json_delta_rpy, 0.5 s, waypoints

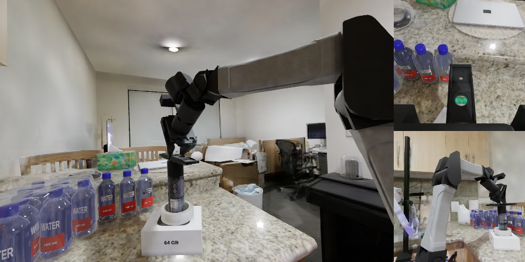R 502 33 256, 81 -21 -55, -25 -97 1, 36. Camera 108 322 323, 71 -70 2, -70 -71 -3

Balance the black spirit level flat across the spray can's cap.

{"arm": {"rotation": {"roll": 0.1, "pitch": 0.7, "yaw": 0.3}, "grip": 0.79}}
